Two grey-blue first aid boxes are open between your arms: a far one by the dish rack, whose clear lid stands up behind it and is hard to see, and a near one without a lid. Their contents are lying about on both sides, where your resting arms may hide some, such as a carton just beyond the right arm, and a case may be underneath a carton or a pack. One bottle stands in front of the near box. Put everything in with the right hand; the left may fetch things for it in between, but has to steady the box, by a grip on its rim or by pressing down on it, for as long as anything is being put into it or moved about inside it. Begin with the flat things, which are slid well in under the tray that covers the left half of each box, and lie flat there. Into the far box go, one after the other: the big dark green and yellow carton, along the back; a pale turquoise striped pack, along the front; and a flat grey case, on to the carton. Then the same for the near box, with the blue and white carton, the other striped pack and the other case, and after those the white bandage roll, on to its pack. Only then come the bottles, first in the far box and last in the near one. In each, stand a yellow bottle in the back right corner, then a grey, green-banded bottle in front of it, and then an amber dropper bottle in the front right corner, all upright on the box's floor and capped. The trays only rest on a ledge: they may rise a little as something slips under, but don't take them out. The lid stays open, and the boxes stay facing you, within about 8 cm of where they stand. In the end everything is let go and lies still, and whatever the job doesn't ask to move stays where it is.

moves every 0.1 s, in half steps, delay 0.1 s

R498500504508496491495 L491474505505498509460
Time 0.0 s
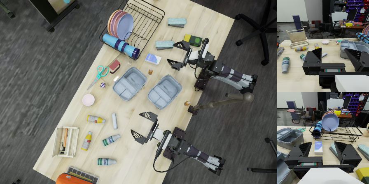C579 R543770365408509539539499592093 L489763260412500547547503588093

R497500508517490483495 L485448510510498518460
R510514536520498462500 L474454531508502512460
R521510556522504452500 L468462546505506506476
R539512561522502434500 L460478564500510497485
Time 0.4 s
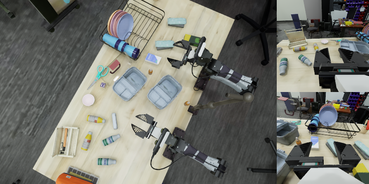C579 R545776370412523542541490591089 L486765264412504548548503587039

R555530561518498416500 L453476572498512494500
R574542550502486404500 L444476588494514487500
R588548538488476397500 L435488603490518479500
R596538529470464415500 L429498614486522475500
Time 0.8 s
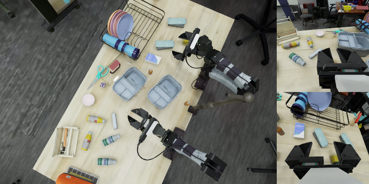C579 R555780384432555549538470587089 L479775276419527552555504583030

R595528516457454437500 L426512616482522470500
R604522511453456472500 L432510611485520473500
R600514504453458501500 L439510605485518476500
R603510488464468523500 L454510584490516482500
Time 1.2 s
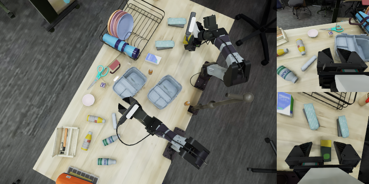C579 R574786396453583529523480595089 L466778294430544556563502578030

R598504479476474536500 L460508571491512487500
R585502470486486539500 L472506550493510492500
R571498469489494536500 L481498540496508495500
R538490473493498529500 L491494523499506498500
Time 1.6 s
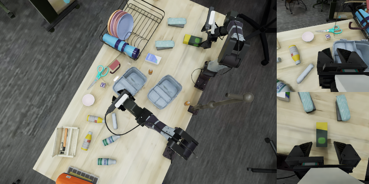C579 R598791398445582518525496597089 L458780304436551557566500575030

R516486481494500524500 L496492517
R491482484496498520500 L499492511
R481480487494498518500 L499492511
R477480485493498516500 L499492511
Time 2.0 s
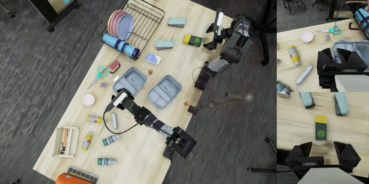C579 R604792397441579518526497597089 L458780305437553557567500574030

R477480485493500516500 L498490513
R477480485492500515500 L498490510
R477480485490500516500 L498494507
R481484487492500515500
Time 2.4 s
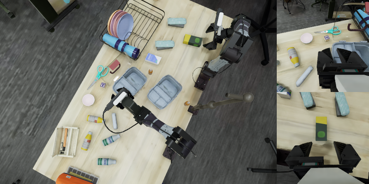C579 R603791397440578518525497597089 L457779306437552558568500574030

R484488487492500512500
R488494489494500508500
R493496492
R499500496
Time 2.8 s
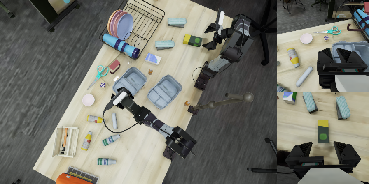C579 R601790396435575515525501597089 L457779307437552558568500573030

hold
hold
hold
R502514514505504496500 L494502505504500505500
R502524527506506495500 L489504509508500509500
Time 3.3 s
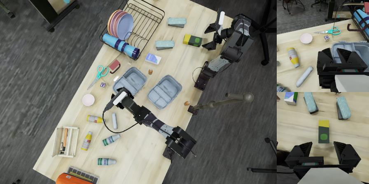C579 R601789395435574515525502597089 L457779307437552558568500573030

R496544532508508493500 L491528508507500508500
R485562529506508495500 L498550501504500505500
R479572515502504499500 L508562493499500498500
R482572510 L512558490496500495500
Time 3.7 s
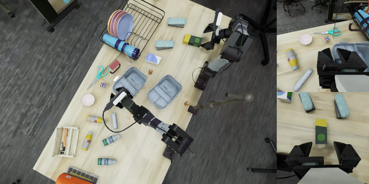C579 R600795398437575518527499596089 L456784308437550559568500573030

R488554505500502500500 L509530492
R489540496498502501500 L506512495
R493522498 L506508495
R493516498 L506510495
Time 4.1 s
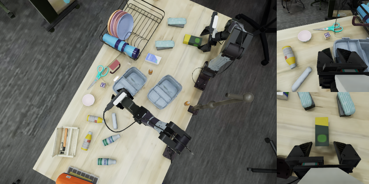C579 R598802398436575517527501596089 L457788307437552558568500573030

R493512498 L508512493
R493510498 L508512493
R493510498 L508510493
R493510495 L503504497
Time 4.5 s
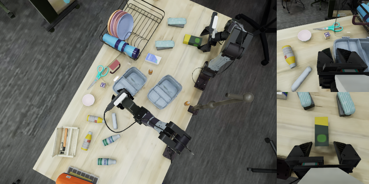C579 R598803398437575517527501596089 L457789307437552558568500573030

R495508497
R497504500
hold
hold
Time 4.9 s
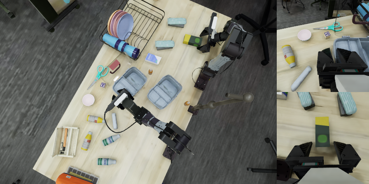C579 R597804398436575517528501596089 L457790307437552558568500573030

hold
hold
hold
R499500498499500498460 L500500500500500500470
R499500498499500498460 L502500499500500500470
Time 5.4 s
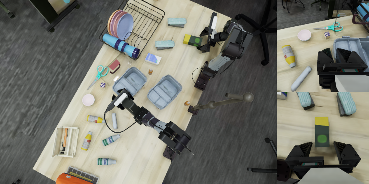C579 R597804398436575517528501596070 L457790307437552558568500573011

R500500497500500500460 L500500500500500500489
R503500500500500500460
R503500500500500500460
R503500500500500500460
